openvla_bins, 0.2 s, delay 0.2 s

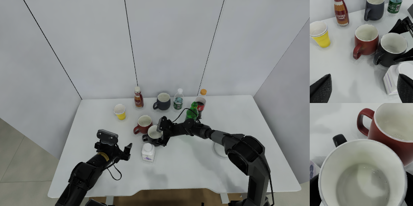R 8 168 863, -73 27 62, 24 -76 61, 88. L -143 169 675, 28 -20 94, 94 27 -22, 79. Camera 844, -2 -63 -78

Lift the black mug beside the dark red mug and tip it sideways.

128 125 123 128 128 128 197 128 128 128 128 128 128 206
